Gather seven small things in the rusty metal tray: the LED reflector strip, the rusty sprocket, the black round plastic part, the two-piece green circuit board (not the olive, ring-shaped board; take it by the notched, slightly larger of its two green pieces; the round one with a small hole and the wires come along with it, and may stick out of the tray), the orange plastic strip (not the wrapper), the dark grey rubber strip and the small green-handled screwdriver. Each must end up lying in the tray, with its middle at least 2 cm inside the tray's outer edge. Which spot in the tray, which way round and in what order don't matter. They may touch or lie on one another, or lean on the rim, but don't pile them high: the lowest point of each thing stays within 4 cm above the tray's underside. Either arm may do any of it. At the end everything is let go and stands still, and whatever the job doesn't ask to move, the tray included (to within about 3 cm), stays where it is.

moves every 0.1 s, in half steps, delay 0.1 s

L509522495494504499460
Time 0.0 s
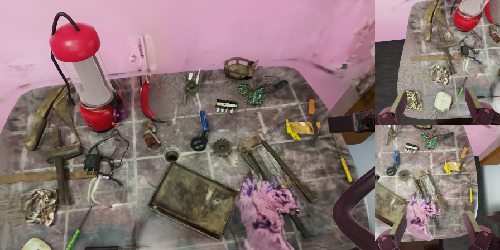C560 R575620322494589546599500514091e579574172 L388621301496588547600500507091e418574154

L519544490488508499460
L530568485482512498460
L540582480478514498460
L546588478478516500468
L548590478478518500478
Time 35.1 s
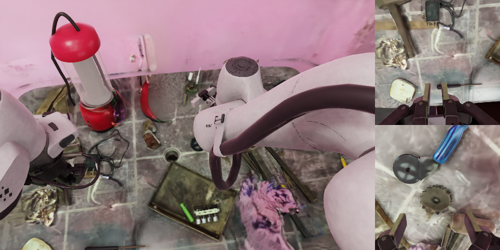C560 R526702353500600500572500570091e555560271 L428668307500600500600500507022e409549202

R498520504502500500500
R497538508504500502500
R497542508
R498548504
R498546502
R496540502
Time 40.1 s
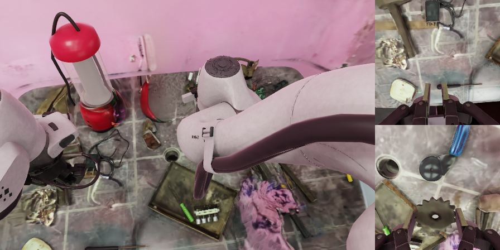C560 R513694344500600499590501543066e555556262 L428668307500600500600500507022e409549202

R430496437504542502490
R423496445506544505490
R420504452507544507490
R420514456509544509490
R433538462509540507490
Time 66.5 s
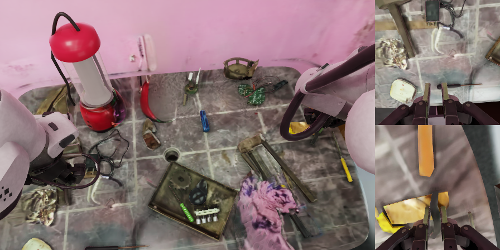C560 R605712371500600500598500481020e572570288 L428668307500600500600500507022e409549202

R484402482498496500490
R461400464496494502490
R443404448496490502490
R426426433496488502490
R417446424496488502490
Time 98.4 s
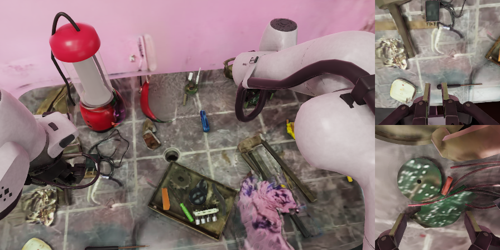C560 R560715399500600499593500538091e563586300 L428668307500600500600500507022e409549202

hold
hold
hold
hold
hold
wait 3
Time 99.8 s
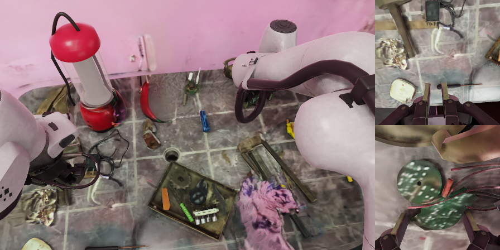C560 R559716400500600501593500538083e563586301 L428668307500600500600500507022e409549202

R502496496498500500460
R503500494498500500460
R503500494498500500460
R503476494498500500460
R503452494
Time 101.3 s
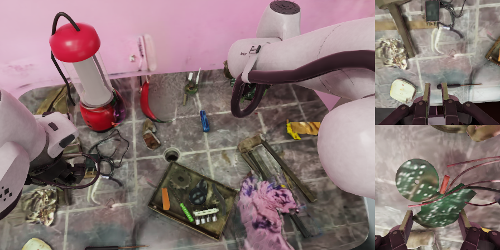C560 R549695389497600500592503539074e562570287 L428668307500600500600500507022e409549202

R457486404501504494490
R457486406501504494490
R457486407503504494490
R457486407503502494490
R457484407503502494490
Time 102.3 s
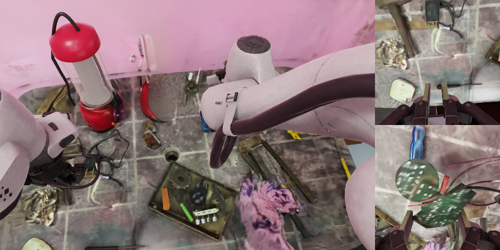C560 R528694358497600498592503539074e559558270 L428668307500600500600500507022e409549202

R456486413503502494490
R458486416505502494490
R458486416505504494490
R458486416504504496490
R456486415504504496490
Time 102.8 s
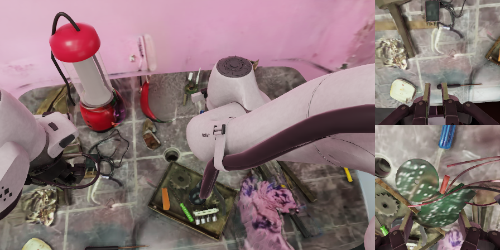C560 R518695343498600498592502539073e558555262 L428668307500600500600500507022e409549202

R456484417504504496490
R456486417504502496490
R455486419504502496490
R451484425506502499490
R446484433508504501490
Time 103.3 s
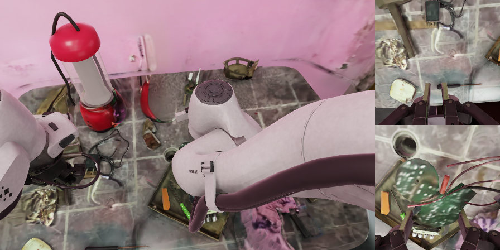C560 R508694327498600498592502539073e558552255 L428668307500600500600500507022e409549202

R444490436510504501490
R442496436510504503490
R450516439508504501490
R457534442506502501490
R476530462
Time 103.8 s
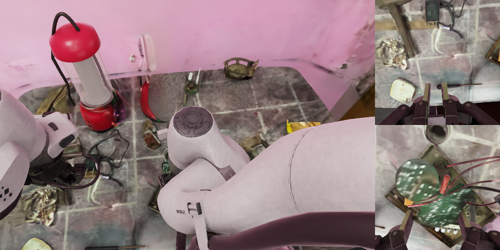C560 R496695315495600502592503539073e556552251 L428668307500600500600500507022e409549202

R488544479
R495552493
R496552500
R498552500500504496490
R500546500498504496490
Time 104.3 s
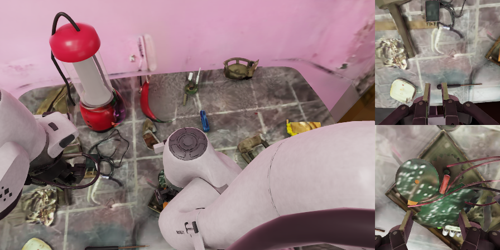C560 R494703310495600503592504539073e553553254 L428668307500600500600500507022e409549202

R500532504
R499526506
R497522508
R497516510
R497516508501502494490
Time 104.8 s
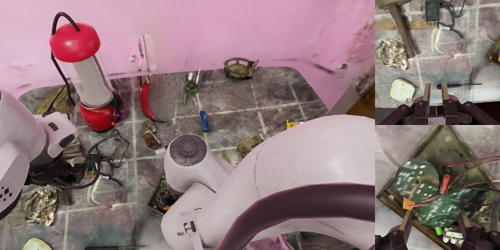C560 R495708309495600501592504539073e550555258 L428668307500600500600500507022e409549202

R499514508
R502512504499502494490
R504510500499502492490
R504510498497502492490
R504508500497502492490
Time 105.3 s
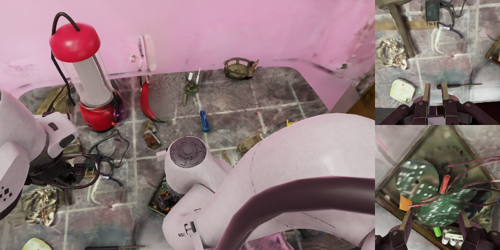C560 R496710308497600501592503539073e550556259 L428668307500600500600500507022e409549202

R504504502499502492490
R502502504499502494490
R502502504499502494490
R501502506499502494490
R502502504499502494490
R499500506499502494490
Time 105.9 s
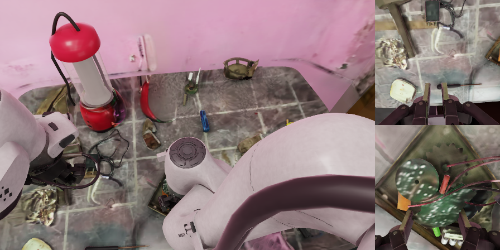C560 R496711308497600500592502539073e549556260 L428668307500600500600500507022e409549202

R497500506
R498500504
hold
hold
hold
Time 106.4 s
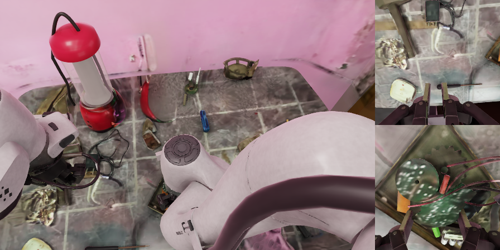C560 R496711309500600499593500538073e549556260 L428668307500600500600500507022e409549202

hold
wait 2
R500500500502500500514
R500498500502500500511
R500496500500500500511
R500494500
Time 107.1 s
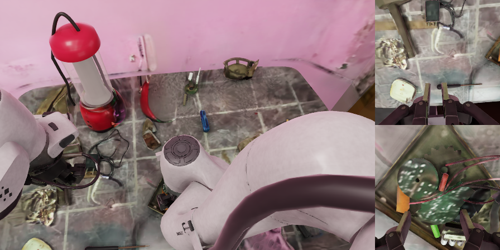C560 R496711309501600500593500538082e549556260 L428668307500600500600500507022e409549202

R500470500
R500448498
R510422499
R518404498
R537400493
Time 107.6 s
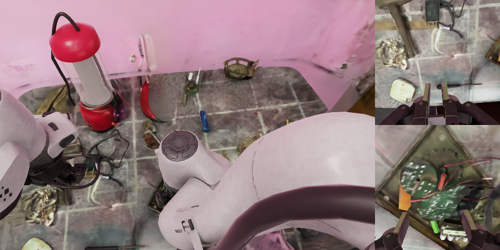C560 R496708309502600500593499538084e550555258 L428668307500600500600500507022e409549202

R553402493
R573416491
R587428490
R597440489
R601450489499496506500
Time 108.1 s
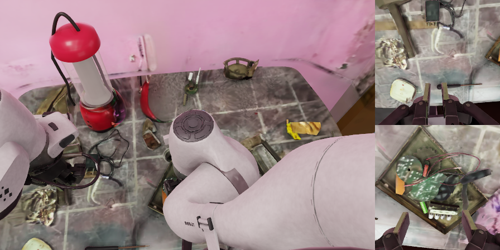C560 R504691311502600500593498537084e561550245 L428668307500600500600500507022e409549202

R597456489499496506500
R587462488499496506500
R574468487
R550478485
R542482486
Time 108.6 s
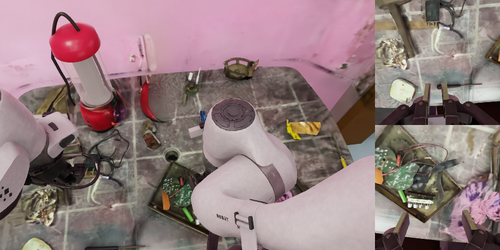C560 R519685312502600500593498537084e570548235 L428668307500600500600500507022e409549202

R535484487
R535486489
R535486491
R533488491
R531488491
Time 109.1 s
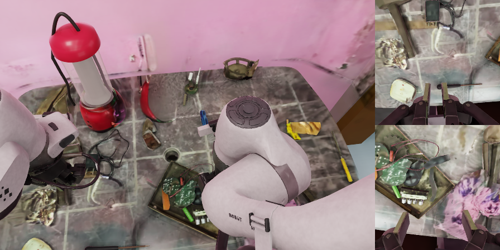C560 R524682312501600500593499537084e573548231 L428668307500600500600500507022e409549202

R531488491
R531490491
R525492492
R521494492
R515496491
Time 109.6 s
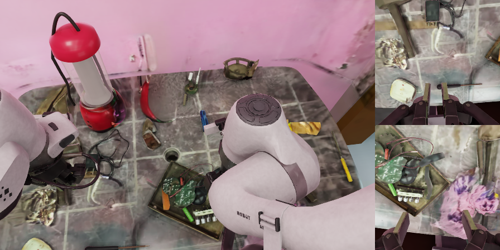C560 R527681312501600500593499536084e575548229 L428668307500600500600500507022e409549202

R513496491
R513496491
R513496491
R511496493
R507496493
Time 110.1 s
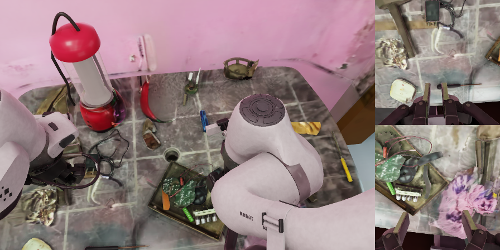C560 R528681312501600500593499538084e575548228 L428668307500600500600500507022e409549202

R500498496
R496500498
R496502500
R496502500
hold
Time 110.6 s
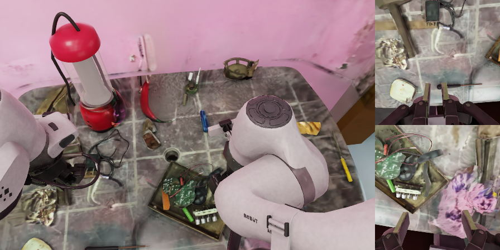C560 R529680311499600500592501538084e576548226 L428668307500600500600500507022e409549202

hold
hold
hold
hold
hold
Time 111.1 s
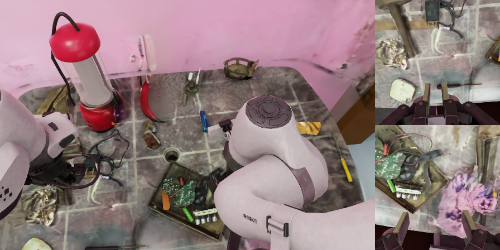C560 R529680311500600500592501538084e576548226 L428668307500600500600500507022e409549202

hold
hold
hold
hold
hold
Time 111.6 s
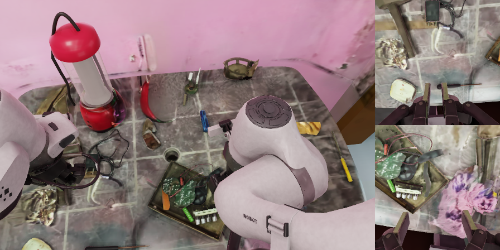C560 R529680311500600500592501538084e576548226 L428668307500600500600500507022e409549202

hold
hold
R498500504
R498500504
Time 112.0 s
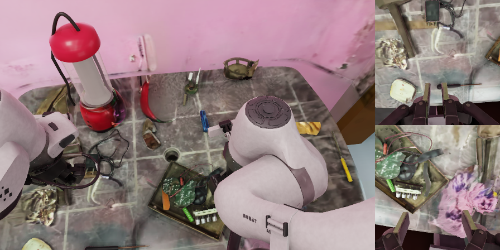C560 R529681310500600499592500538084e576548226 L428668307500600500600500507022e409549202

R498498504
R498498504
done
